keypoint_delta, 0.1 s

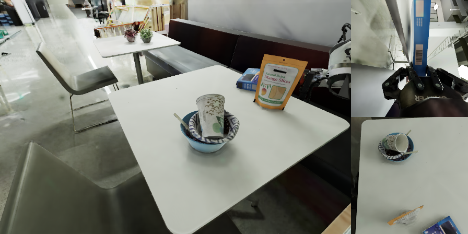R 495 387 871, -91 8 41, -7 -100 4, 39. Camera 422, -2 60 80, 100 4 0

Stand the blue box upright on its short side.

R490468507496461499501539493
